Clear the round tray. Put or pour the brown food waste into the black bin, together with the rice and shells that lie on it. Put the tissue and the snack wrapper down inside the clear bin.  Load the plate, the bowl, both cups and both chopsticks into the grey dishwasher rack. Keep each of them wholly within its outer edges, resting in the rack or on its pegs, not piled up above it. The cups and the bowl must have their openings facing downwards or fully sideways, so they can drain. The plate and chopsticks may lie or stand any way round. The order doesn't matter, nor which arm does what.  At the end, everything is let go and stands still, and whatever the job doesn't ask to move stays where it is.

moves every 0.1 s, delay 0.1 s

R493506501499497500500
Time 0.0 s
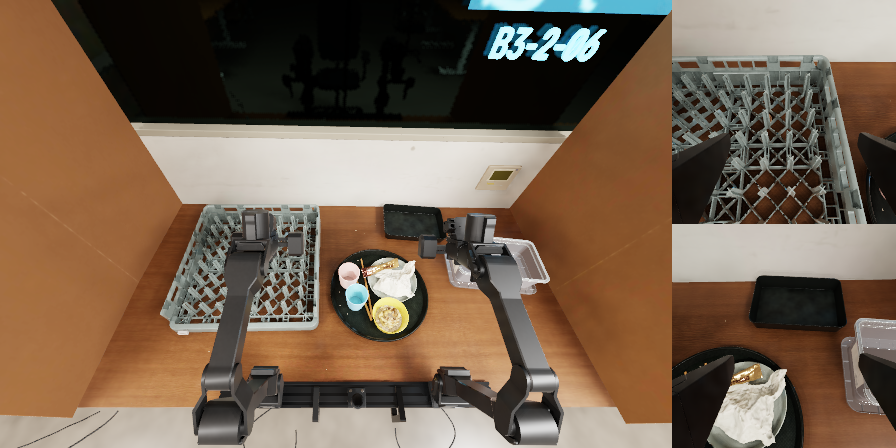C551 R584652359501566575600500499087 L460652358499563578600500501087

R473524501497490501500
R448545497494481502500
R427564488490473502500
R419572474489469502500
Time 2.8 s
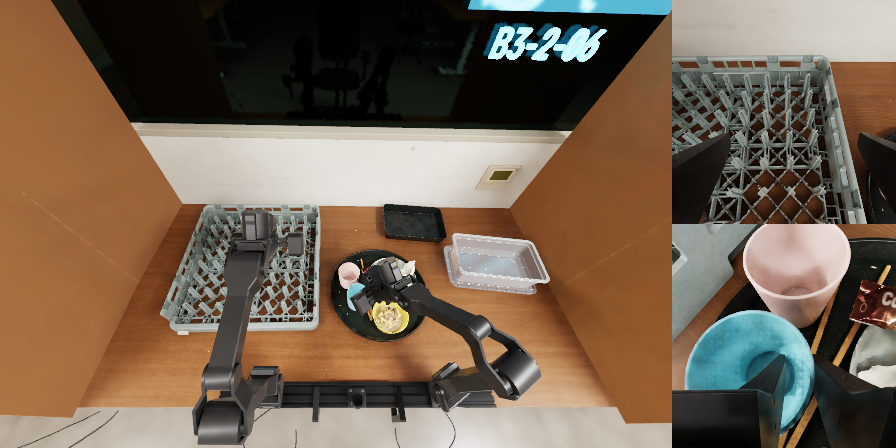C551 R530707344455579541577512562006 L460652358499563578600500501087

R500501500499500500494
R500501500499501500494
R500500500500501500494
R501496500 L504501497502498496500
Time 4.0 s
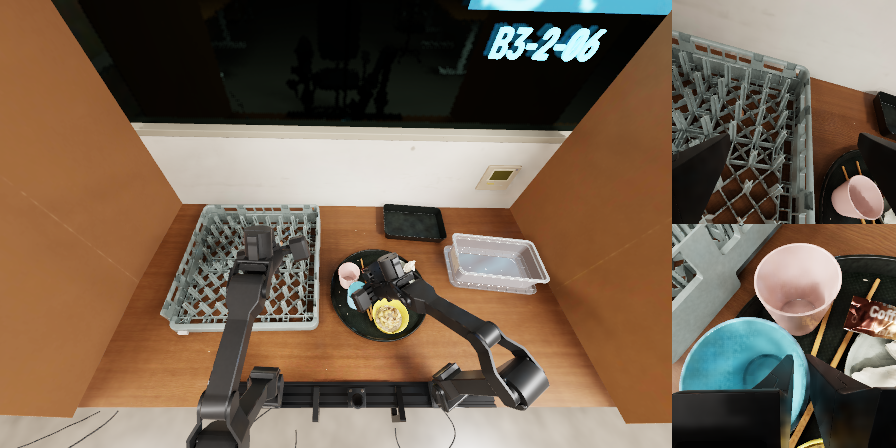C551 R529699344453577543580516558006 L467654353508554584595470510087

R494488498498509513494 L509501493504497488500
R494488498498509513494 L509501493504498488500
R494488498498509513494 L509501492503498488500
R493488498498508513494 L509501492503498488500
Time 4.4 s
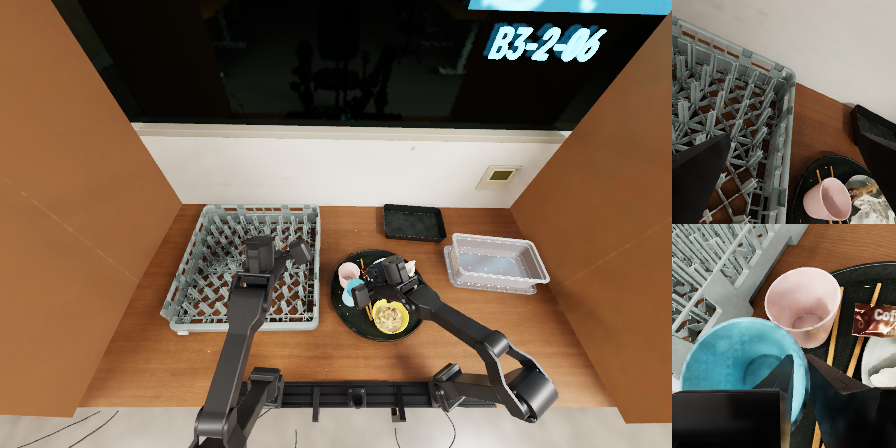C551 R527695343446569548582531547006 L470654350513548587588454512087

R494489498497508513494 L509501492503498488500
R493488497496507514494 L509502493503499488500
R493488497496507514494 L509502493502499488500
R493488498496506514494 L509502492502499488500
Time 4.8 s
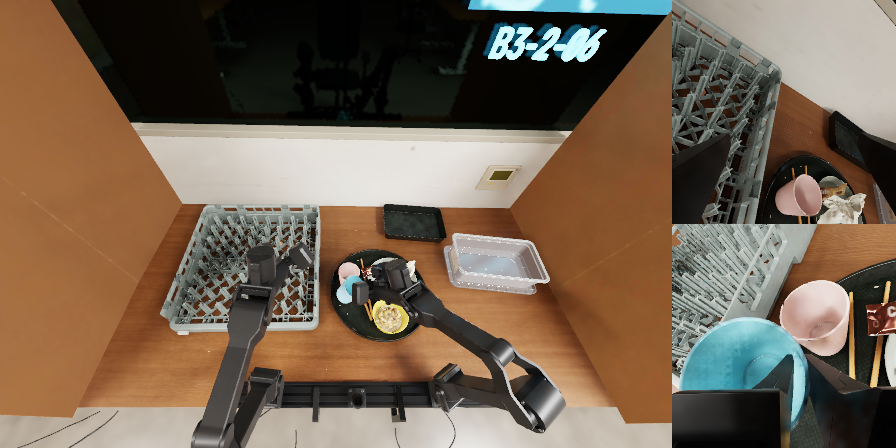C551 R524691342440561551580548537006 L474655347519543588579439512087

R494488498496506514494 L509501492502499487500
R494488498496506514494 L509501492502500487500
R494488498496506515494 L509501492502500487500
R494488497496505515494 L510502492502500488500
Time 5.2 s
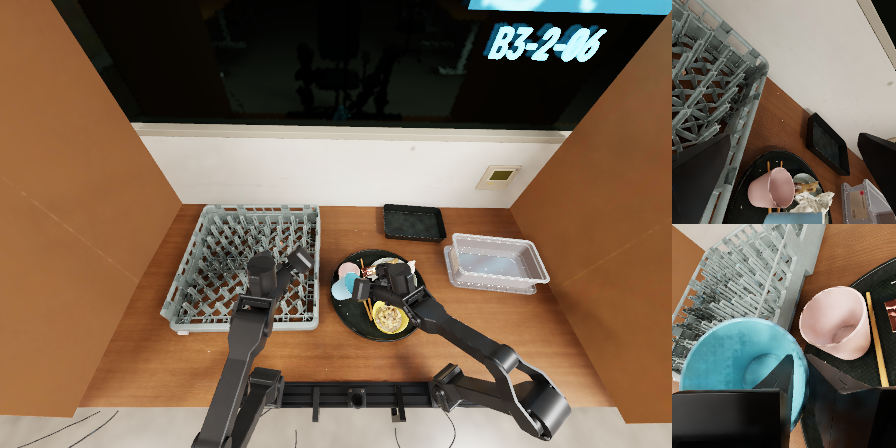C551 R522687341434551555572564527006 L477656343525537590567426512087

R493488497495504514494 L510501492501500488500
R494488497495504514494 L509501493501500487500
R494488497495503514494 L508501492501501487500
R494488498494503515494 L509501492501501487500
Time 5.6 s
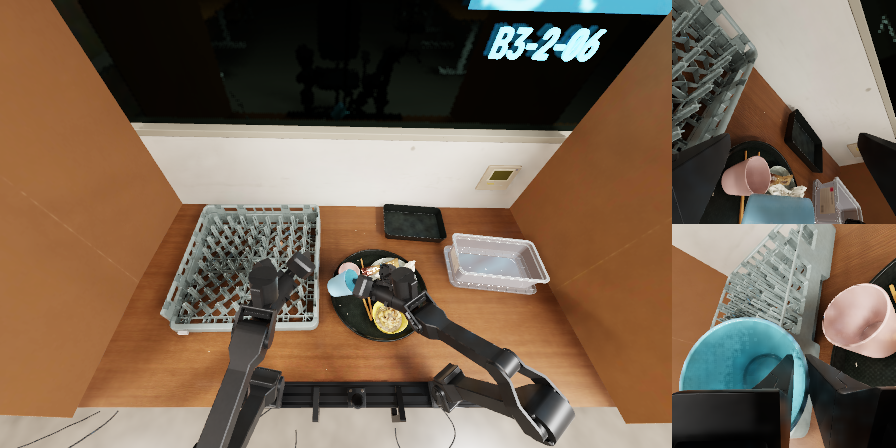C551 R520683340428541556559578519006 L481656340531531590552415511087

R493488497494503515494 L510501492501501488500
R494488497494502514494 L510501492501502488500
R494488497494501514494 L508502492500502487500
R495488498494501514494 L508502492499502487500
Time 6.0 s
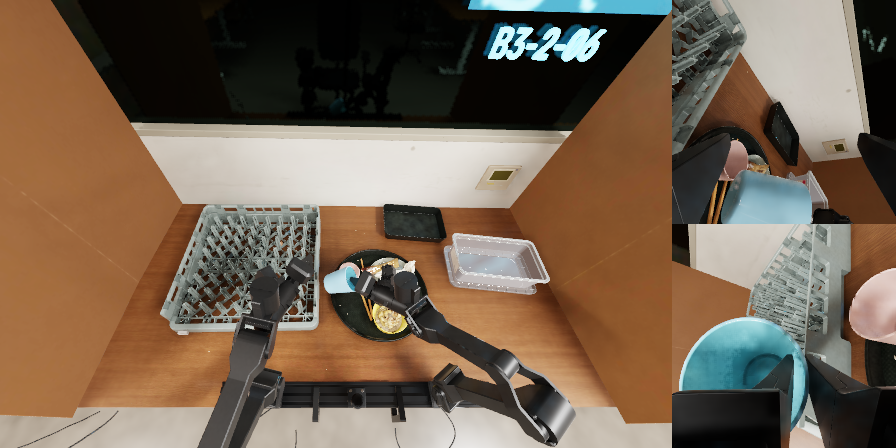C551 R517679340423530556543589511006 L485656337537525590537408510087

R494489498494501514494 L508501493499502488500
R496493498496501509494 L506501495500501492500
R497493498497500508494 L506501496500501493500
R497493498496500509494 L506501495500502492500
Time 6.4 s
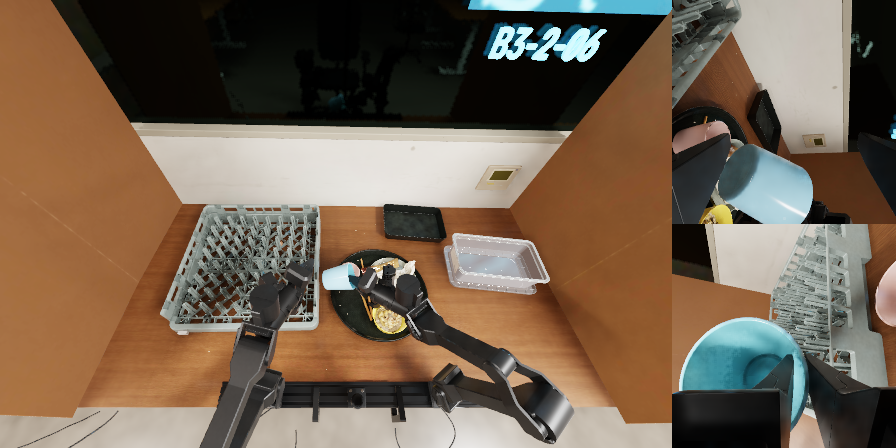C551 R515676339420522556530595506006 L487657335542521589525404510087

R496491499496500509494 L505501495499502492500
R496493499496500508494 L505501495499502493500
R496493498496499508494 L505500495500501493500
R497494498496499507494 L505501496500501493500
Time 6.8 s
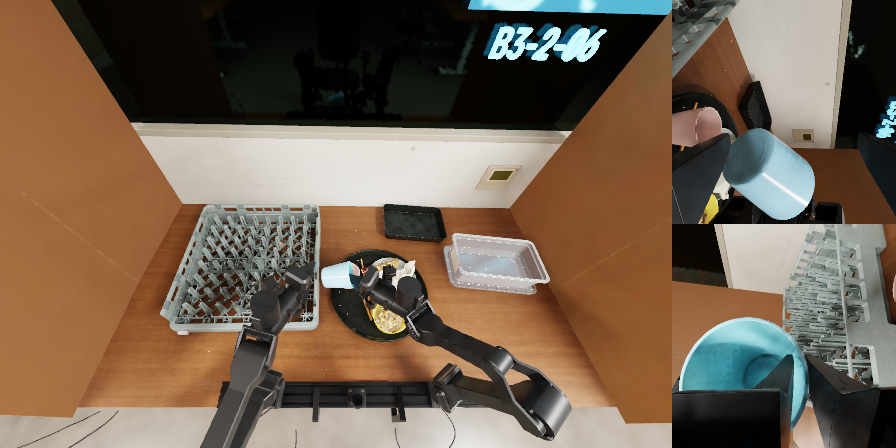C551 R514674339418514555518598501006 L489657333546517587515402511087

R497494499497499506494 L504501496499502494500
R497495499497499506494 L504500497500502495500
R497495499497499506494 L504500497500502496500
R497495498497499506494 L503501497499501496500
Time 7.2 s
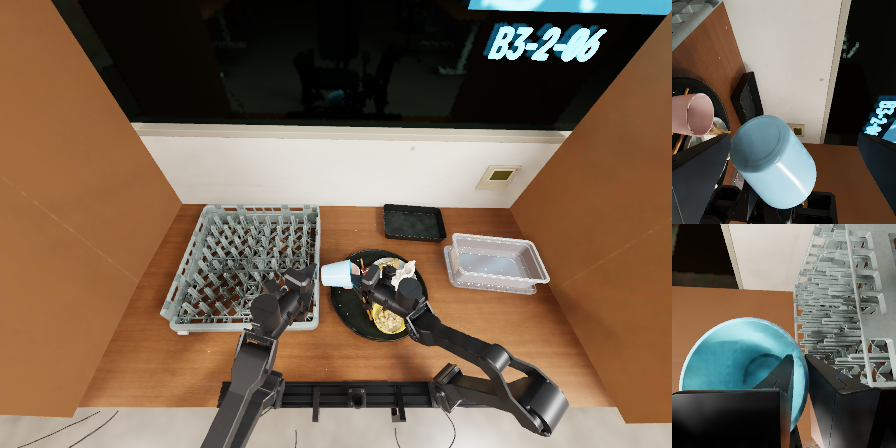C551 R513672338416510554509600497006 L491658332549514586508401512087

R498495498498499505494 L503500496499501495500
R498495499497500505494 L504501497499501495500
R498496499498500504494 L502500498500501497500
R498496499498499504494 L502500498500501497500
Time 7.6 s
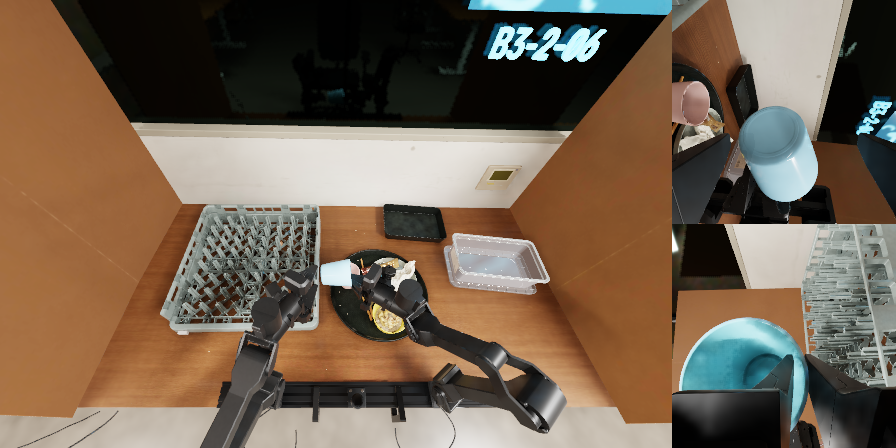C551 R512670337415506553503600493006 L492658331551512585502401513087

R498495499498499505494 L503500497500501496500
R498495500497499505494 L504500496500502495500
R497494499497499505494 L503500497499502495500
R498495499497499505494 L503501497499501495500
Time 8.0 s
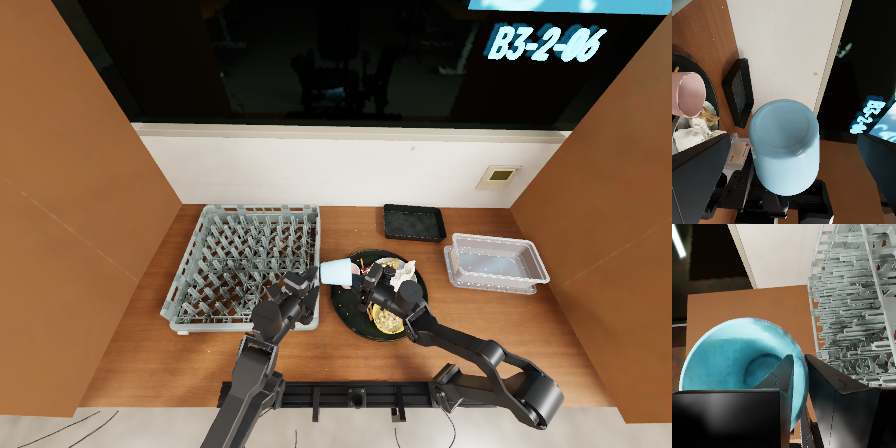C551 R511669337415503552497599490006 L493658330553510584497401514087

R498496499498499504494 L503500498500501497500
R499498499
hold
hold
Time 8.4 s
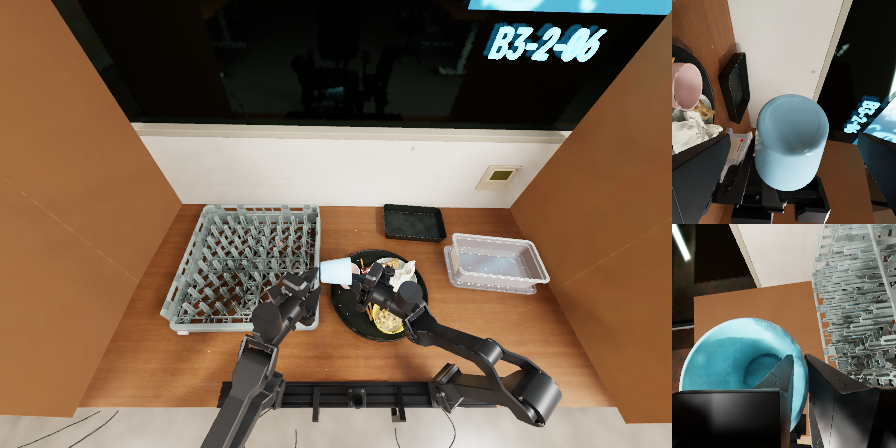C551 R510668337414501552494599488006 L494658329553509584493401514087

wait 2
L503500503500501501500
L507501506499502502500
L509500508
L508500509500502501500
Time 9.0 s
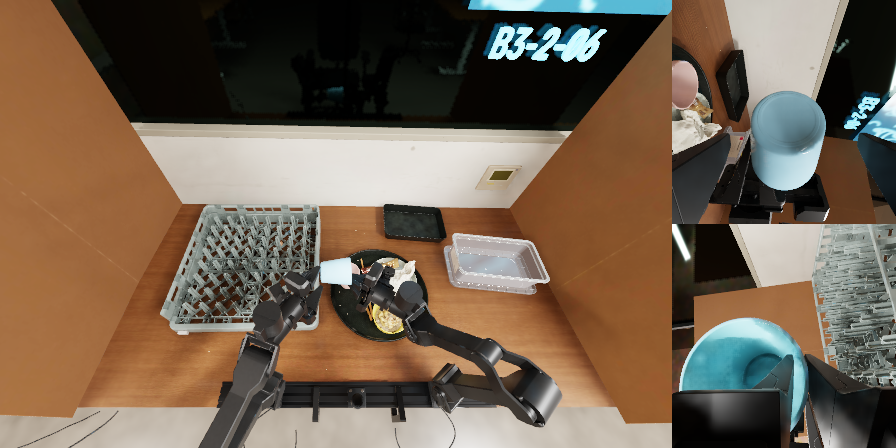C551 R510668337414501551494599489006 L496657330556509583495401514087

L507500509
L506500509
L504499505
L502499504
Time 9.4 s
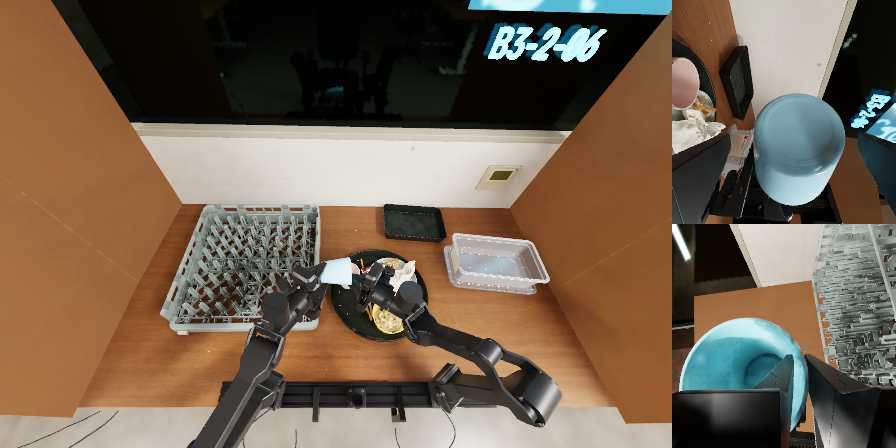C551 R510668337414500551494599489006 L499659334556511582497401515087

L503499504
L502500503500500500461
L500499502500500500461
L500499500500500500476
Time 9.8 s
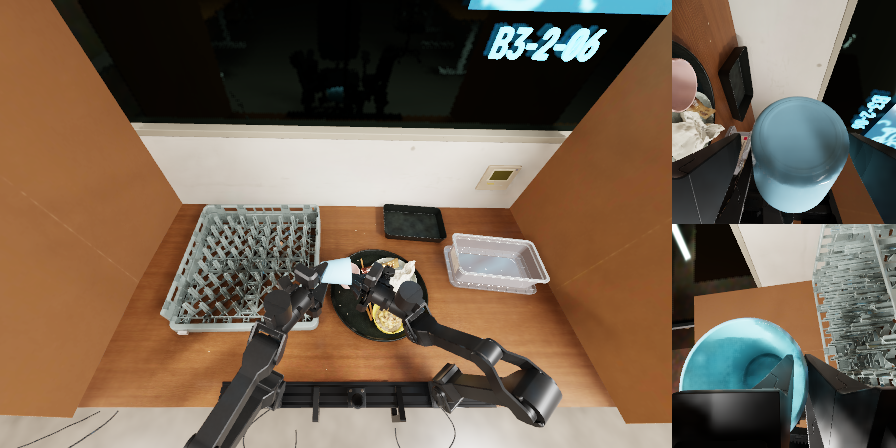C551 R510668337414500551494599489006 L499659335556511582497401515059

L500499500500499500489
L500499500500499500490
L500498500500500500490
R500500501500500500518
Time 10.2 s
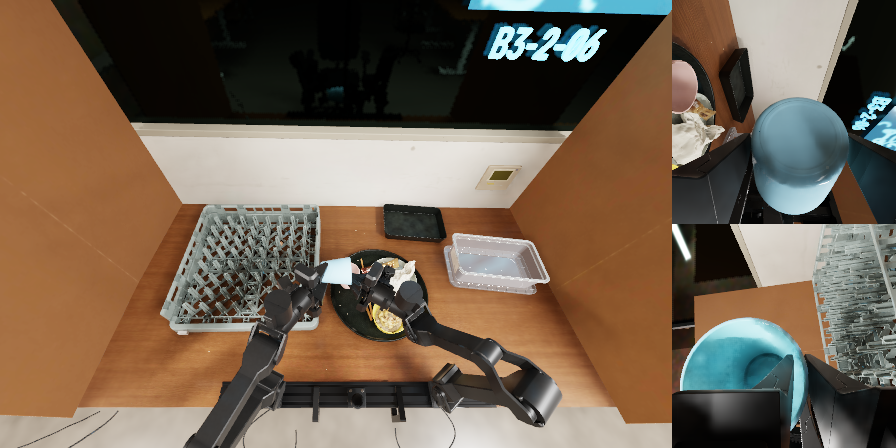C551 R510668337414500551494599489006 L499659335556511582497401516059

R500500500500500500518
R500500500500500500516
hold
hold
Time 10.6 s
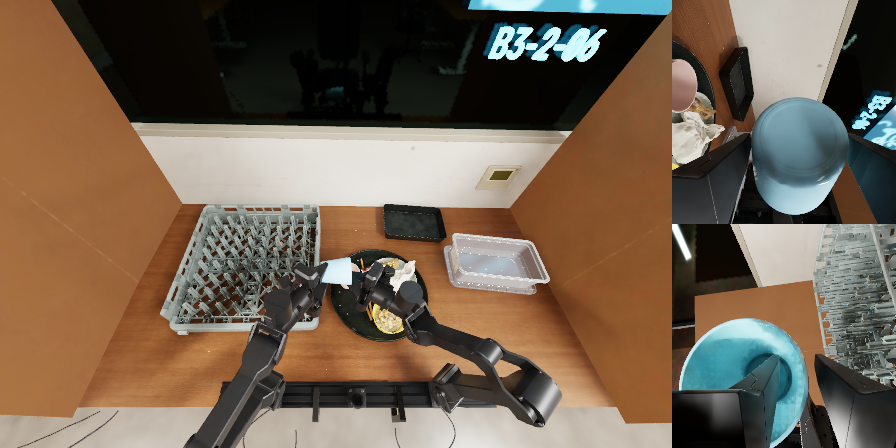C551 R510668337414500551493599489024 L499659335556511582497401516059

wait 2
R504497501500501500500 L495497500500498500490
R509493501500503500500 L491494499500497500490
R515489502500504500500 L485489499500495500490
R518487502500504500500 L482486498500494500490
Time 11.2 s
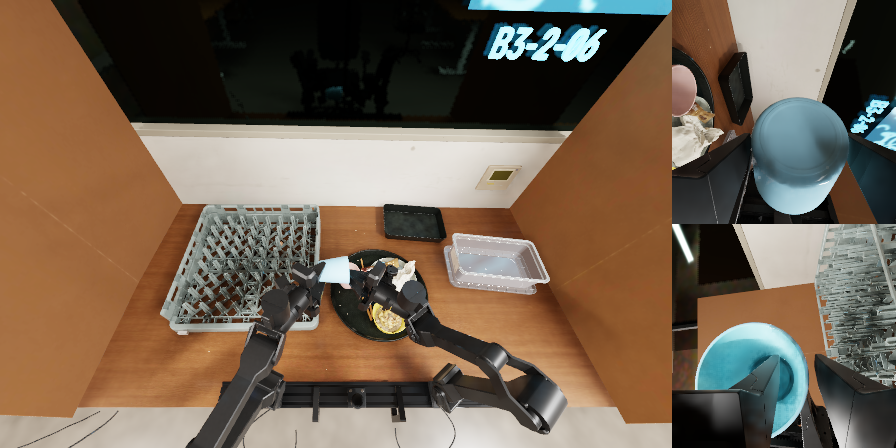C551 R513665337416500554493599489024 L496657335553511584496401515059

R512491502517504490508 L488491499510497515490
R504497501533502479508 L496498500518502531490
R500500500542501474505 L500501500522504540490
R500500500541501474500 L500500500522504540490
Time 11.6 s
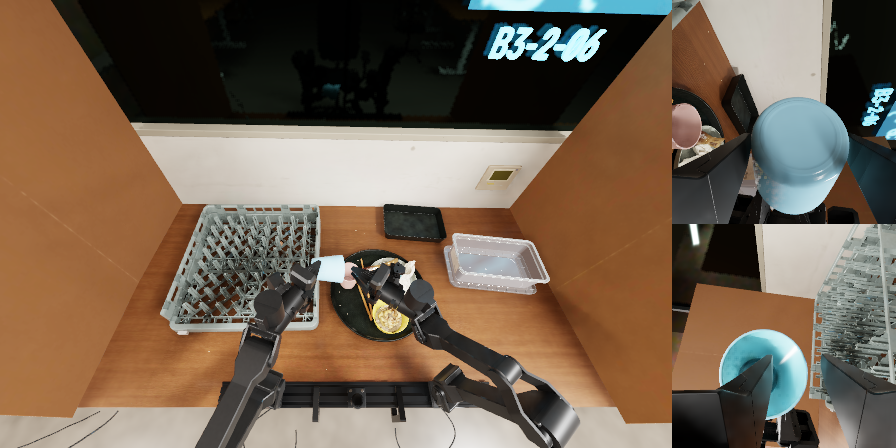C551 R517663338418500557517595525033 L493655335550510586529405495059

R500500499524501485500 L500500500514502524490
R500500500508501495500 L499501500505501508490
hold
hold
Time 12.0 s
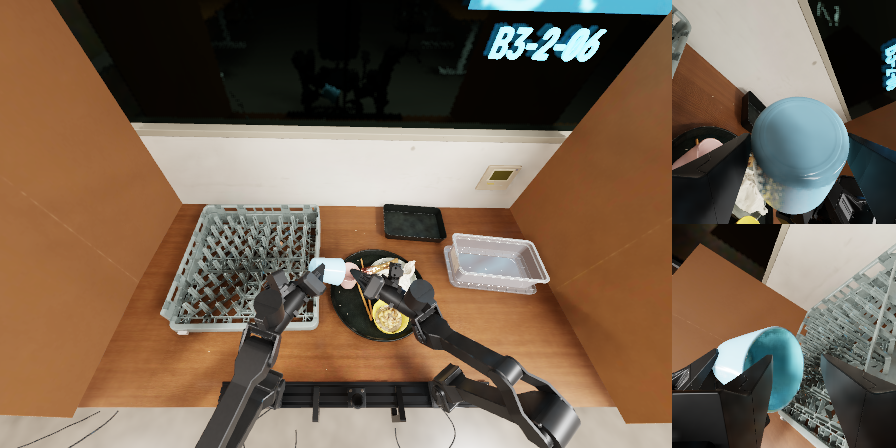C551 R517663338418500557530585543033 L493655335550510586547414482059

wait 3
L499501501500499501490
L494503504500497504490
L487507509500495509490
L480510513500493514490
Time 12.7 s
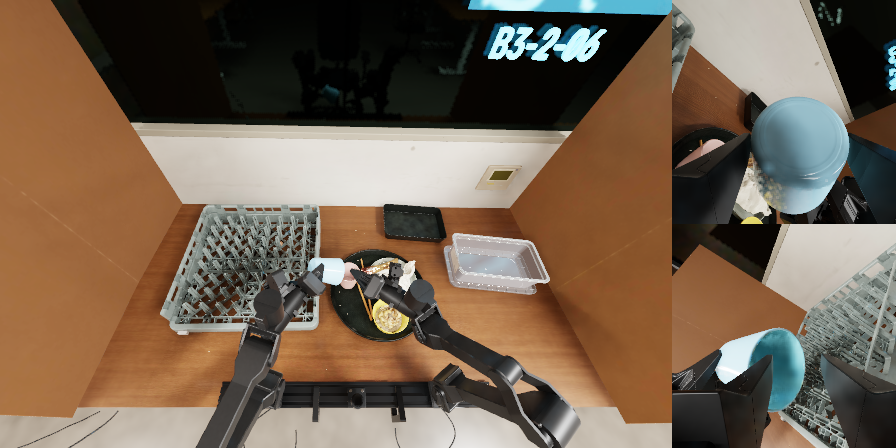C551 R517663338418500557530585543033 L491656336547513588553417484059

L474513515499492517490
L469516515498491520490
L463519515497490522490
L459519514496490524490
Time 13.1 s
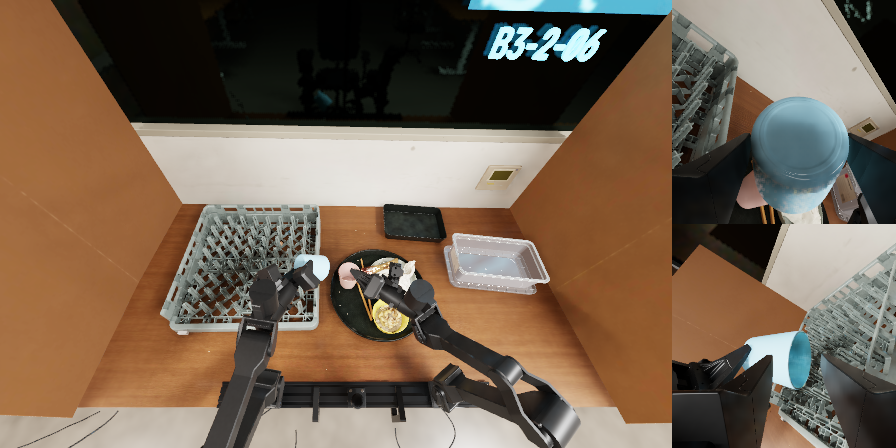C551 R517663338418500557530585543033 L479663342531525592574434492059

L455521512494490524490
L453522508492491524490
L452522505490492524490
L453520501489494523490
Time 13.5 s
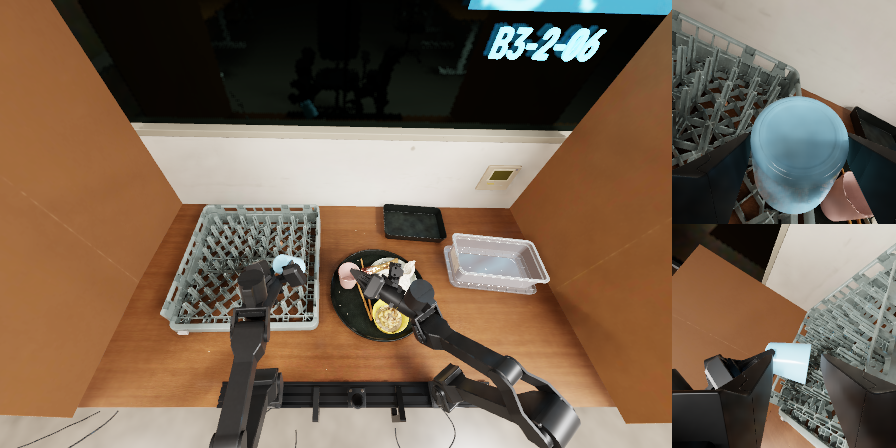C551 R517663338418500557530585543033 L460672346509541591592462508059

L455520498488495521490
L458519495488496518490
L463517493489497515490
L468515492490498513490
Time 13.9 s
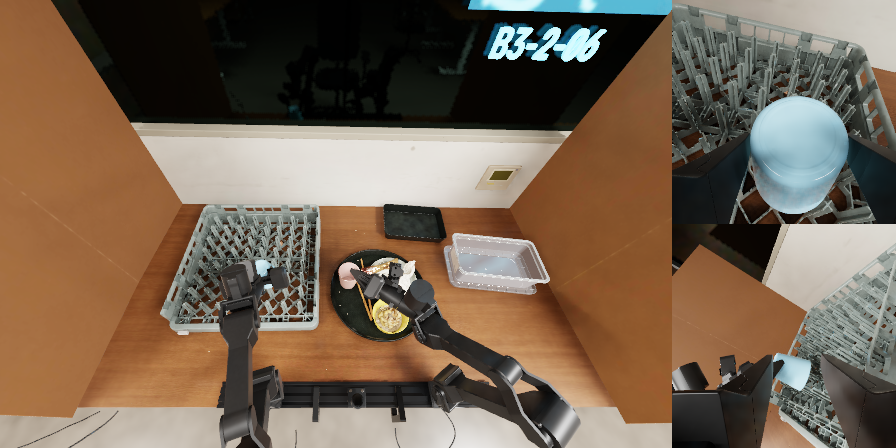C551 R517663338418500557530585543033 L444680345492554584598489516059

L474512492491499510490
L481508494493500507490
L489505496496500504490
L496501499
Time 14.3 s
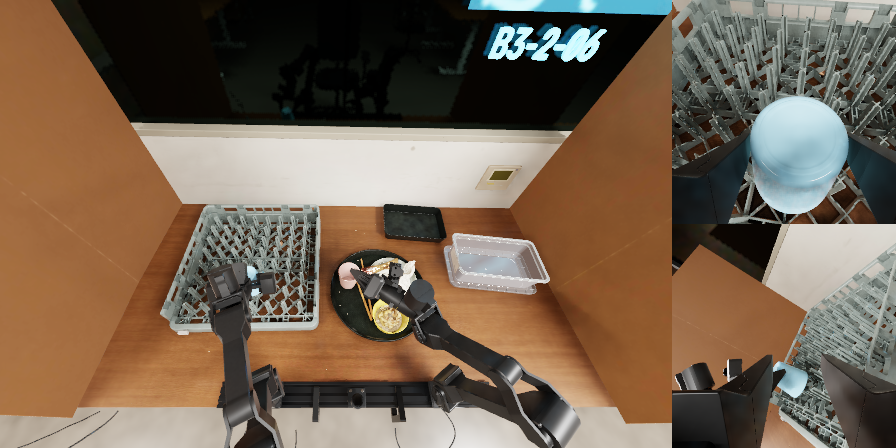C551 R517663338418500557530585543033 L435683342485561578598502517059

hold
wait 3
R500501501501500499500
R499505505501501495500
R498510511502502491500
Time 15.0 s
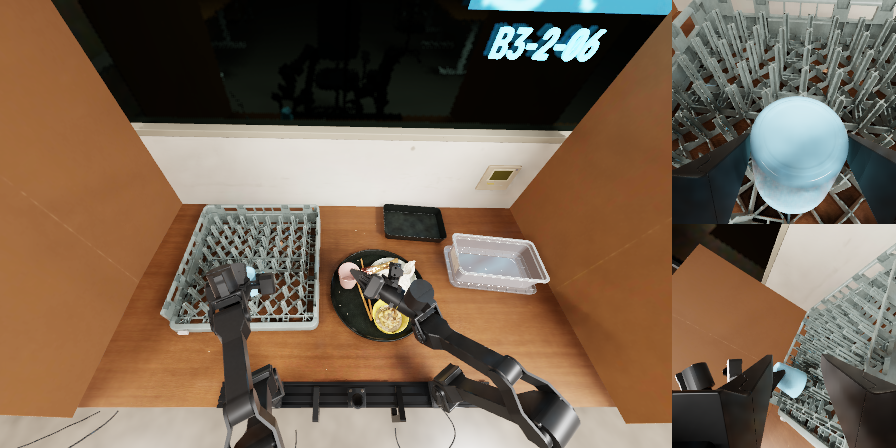C551 R517663339418502557532584544033 L435683342485561578598502517059

R498516518502503486500
R499520522502503482500
R500523524503502478500
R503527524503501475500
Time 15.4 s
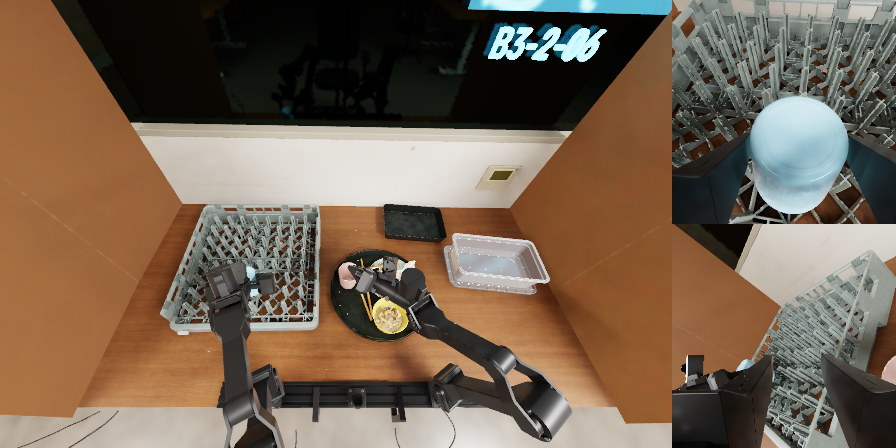C551 R517671347422520560552573544033 L435683342485561578598502517059

R505530524502500473500
R507531522501498472500
R509531519501496472500
R512530516500494473500
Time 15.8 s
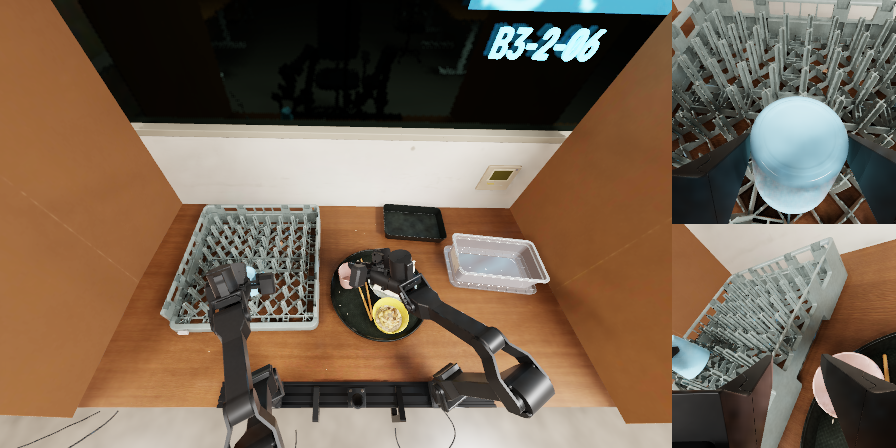C551 R520683355433547558574548546033 L435683342485561578598502517059

R514528513500493474500
R514526509499491476500
R515523507498491478500
R513519504497491481500
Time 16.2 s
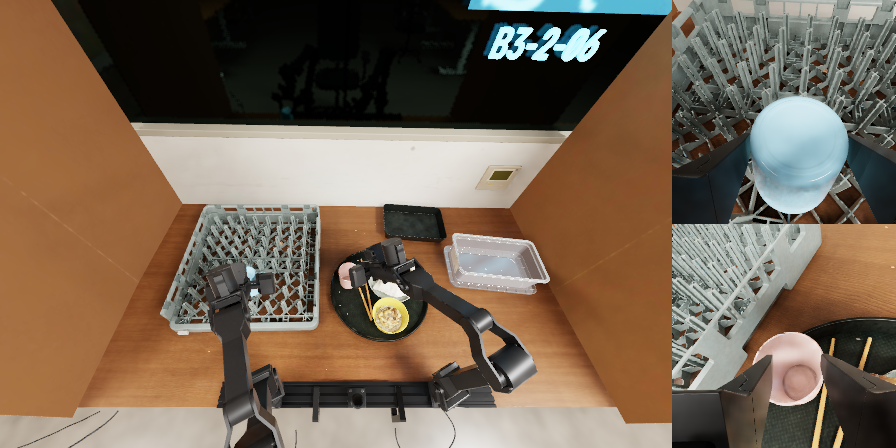C551 R526693359447569549580523555033 L435683342485561578598502517059

R511514503497492485500
R508510501498494489500
R505506500499496494500
R502503500500498498500
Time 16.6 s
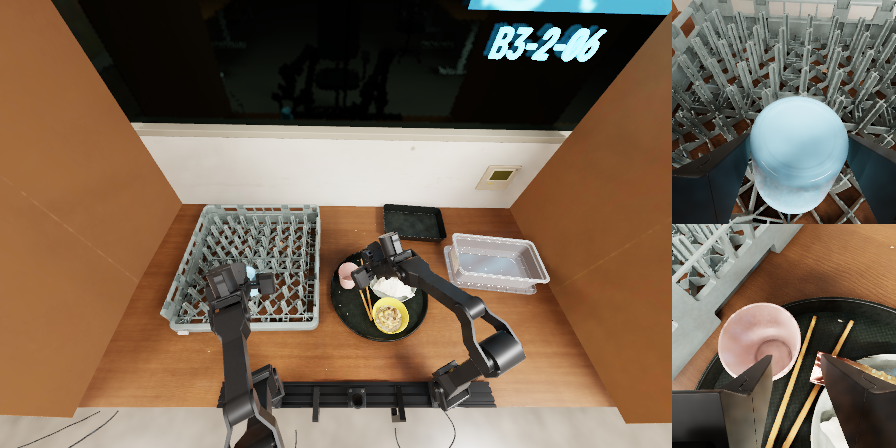C551 R529697359454579542578513561033 L435683342485561578598502517059

hold
hold
hold
hold
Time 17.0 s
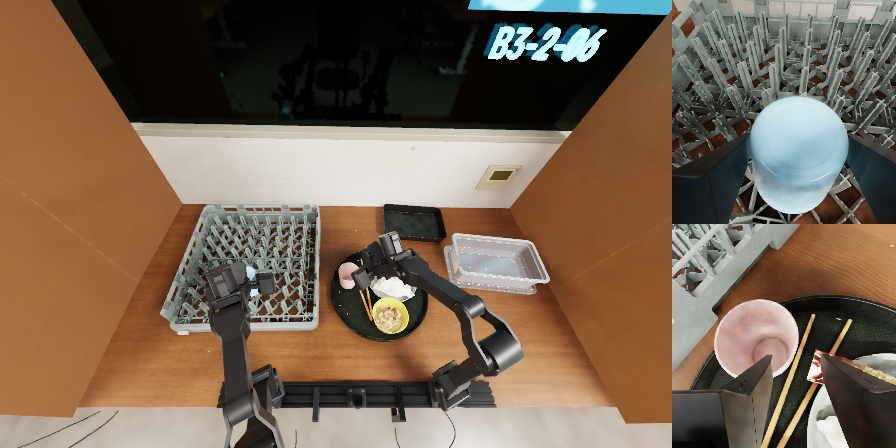C551 R530697360455579541578512562033 L435683342485561578598502517059

R499503501499501500500 L499505500
R498505502500502499500 L500510500
R496505503500503500500 L501511500
R496505503500503500500 L500511500
R497507503500503500500 L500512500
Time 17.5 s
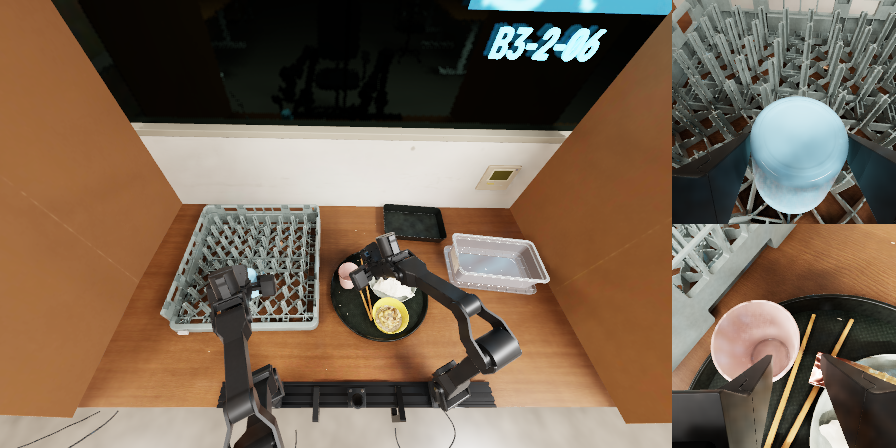C551 R528699360456579542579512560033 L435687342485561578598502517059

R497507503500503500500 L500512500
R497506504 L500511500
R497505504500502500500 L501511500
R496505504 L501511500
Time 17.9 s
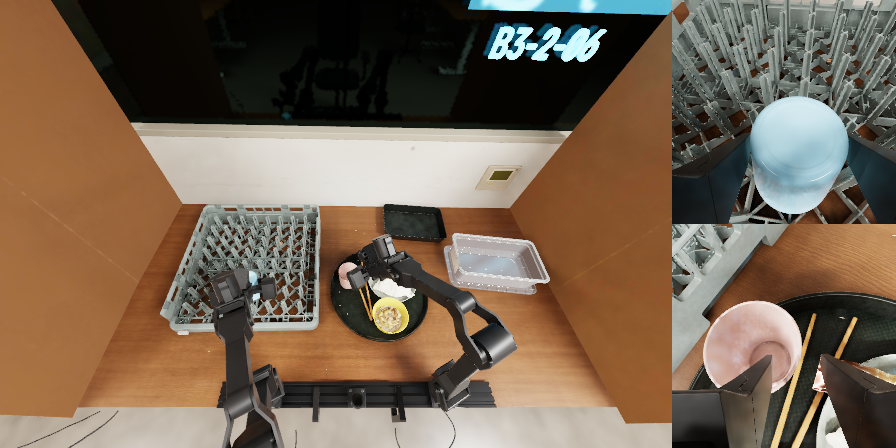C551 R527702361457580543581513557033 L435692342485561578598502517059

R496505504 L500511500
R496505504 L500511500
R497505504 L500511501
R497505504 L500512501
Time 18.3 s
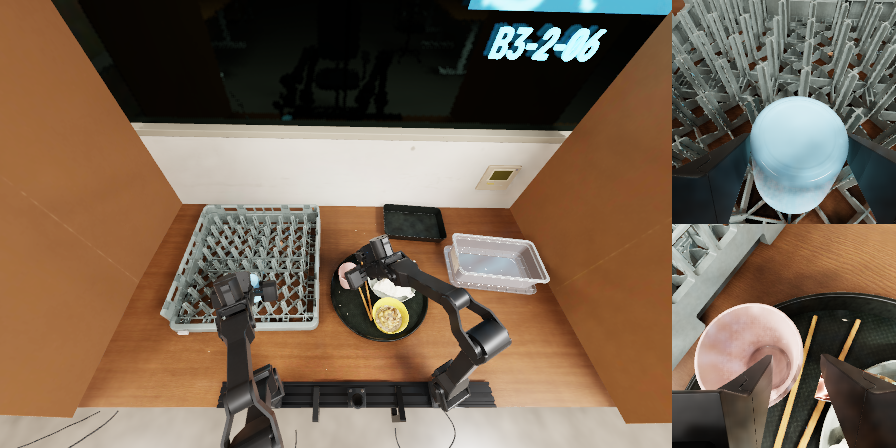C551 R526705363458580543581512557033 L435696342485561578598502517059

R497506504 L500512500
R496505503 L500511500
R497504503 L501510500
R498502503 L500509500
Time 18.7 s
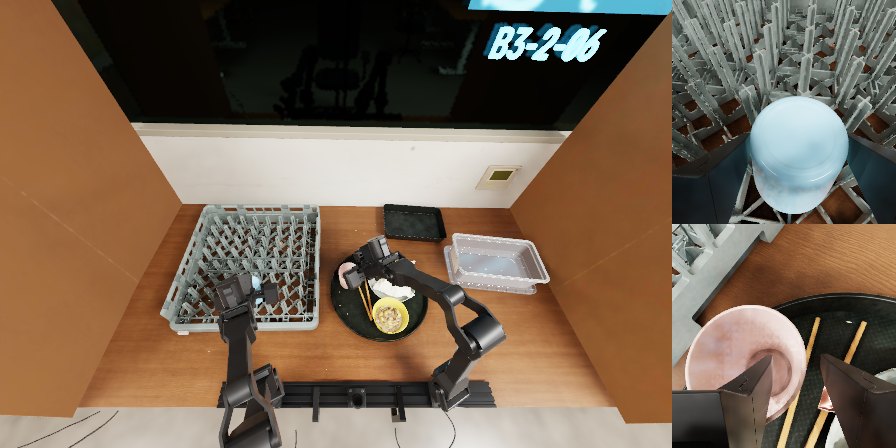C551 R524707364458580543581512557033 L435701342485561578598502517059

R498502502 L500507500
R499501501501501500467 L500503500500500500514
R500500501501501500467 L500502500500500500511
R500500501500500500483 L500500500500500500507
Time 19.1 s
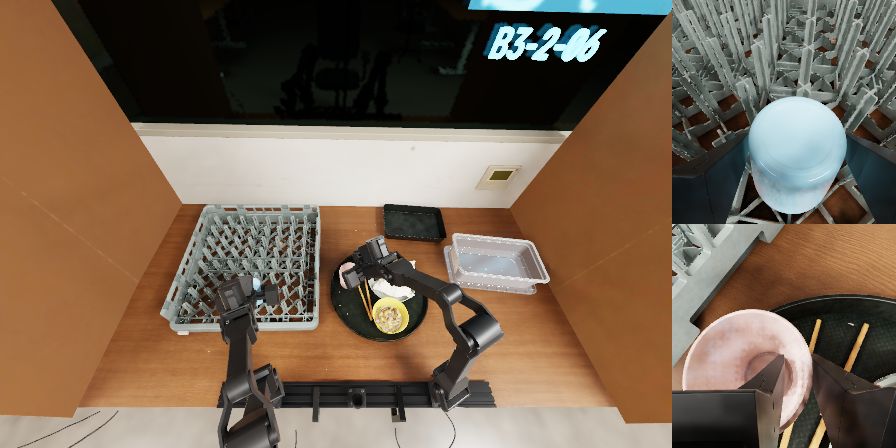C551 R524707364458579544582512556012 L435702342485561578598502517067

R500500501500500500494 L501501500500500500495
R500499500500500500494
R501500500500500500494
hold
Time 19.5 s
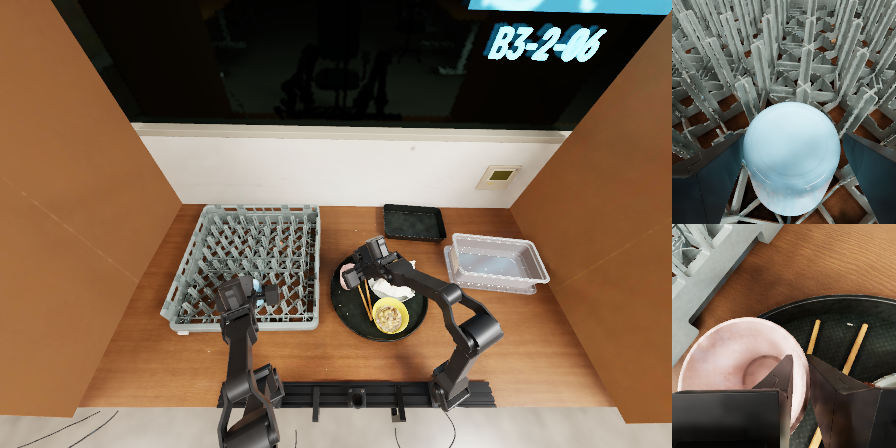C551 R524707364458579544582512556006 L435702342485561578598502517067

R500489500 L501488496
R499478499 L502477493
R498473497500504505494 L508472493503499495519
R497476494499508510494 L515474494506497491519
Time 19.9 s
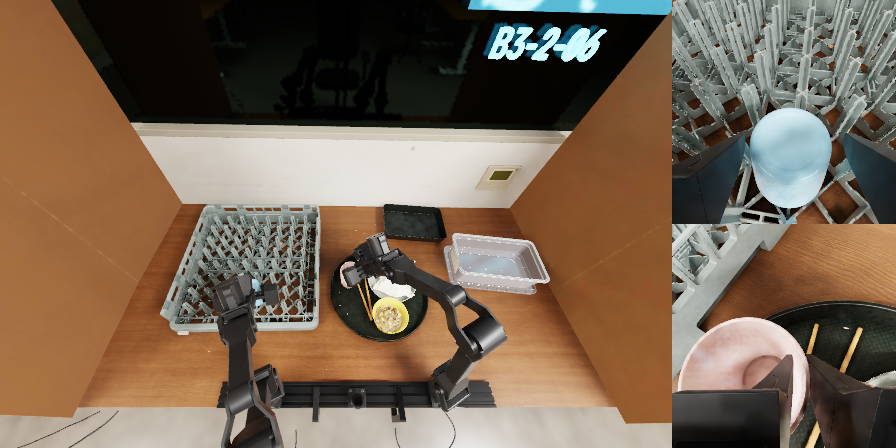C551 R524702364458579544582512556006 L436697340485561578598501518072

R496481491498510514494 L520479495508496487508
R495484489498510516494 L523482496509496486500
R495485488498510517494 L523483496509496485500
R495485488497510517494 L525484496509497483500
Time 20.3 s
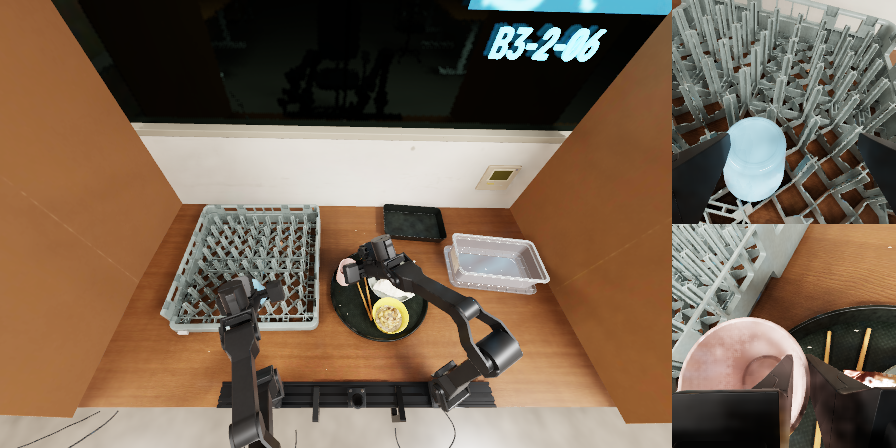C551 R522695361450571550585529544006 L444688338491554584596482522087

R495483489497509518494 L524484496508498483500
R496484489497508518494 L524484496508499483500
R496484489496508518494 L525484496507500482500
R495484489495507518494 L525484496507500481500
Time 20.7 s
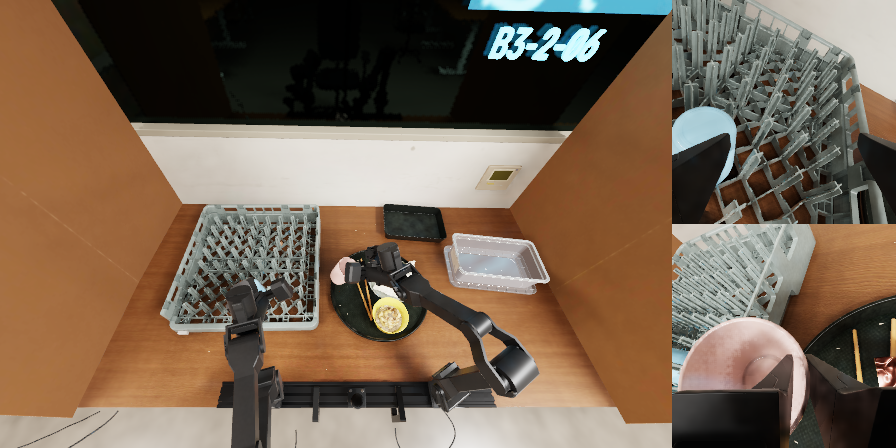C551 R520688356440557556579553530006 L455681336501545589587455522087

R495484489495506518494 L524483496506501481500
R495484489495505518494 L524483496506501481500
R496484488494505518494 L524483496505502481500
R496484488494504518494 L525483496504503481500
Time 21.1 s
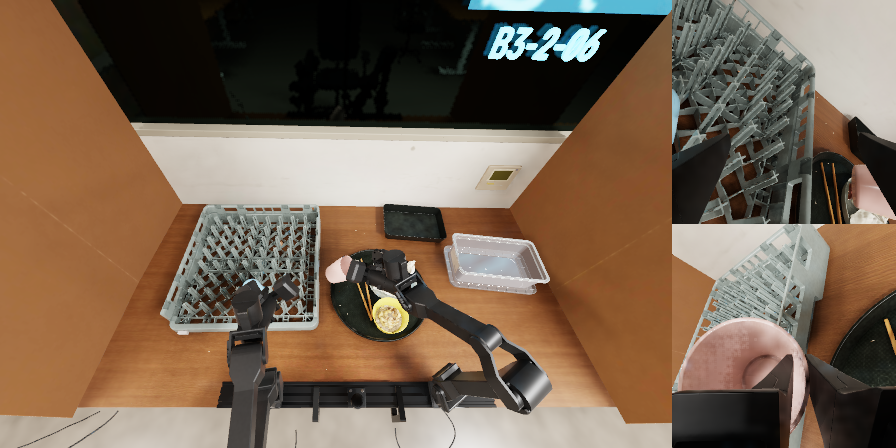C551 R518682351432545558565573520006 L465674335513536592571432517087

R495484489494503518494 L523483496503503481500
R495485489494503518494 L523483496503504481500
R496485489493502518494 L523483496502504480500
R496484489493501517494 L523483496502504480500
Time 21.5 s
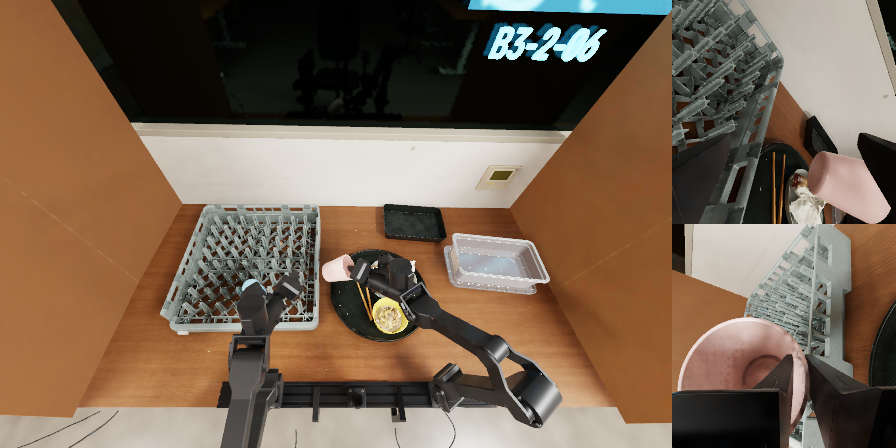C551 R515676347425531559545589511006 L474668333525529592551415512087

R496485489493500517494 L523483496501505481500
R496485489493500517494 L522484496500506481500
R496486489493499516494 L522484495499506481500
R495485489493498516494 L522484495499506481500
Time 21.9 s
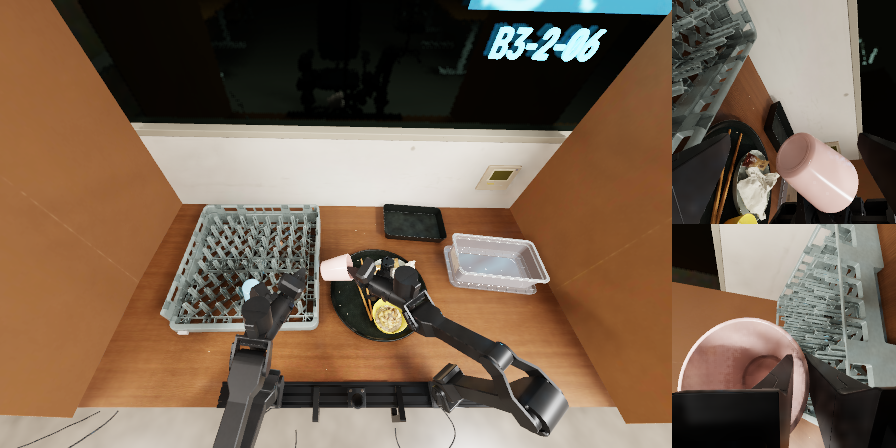C551 R513670343420518557523597502006 L483661331539520590527404510087

R496485490492498515494 L522484496499506481500
R497485490492497515494 L521484496498506482500
R496486490492497515494 L521485496497507482500
R496486489493496515494 L521485496496508482500
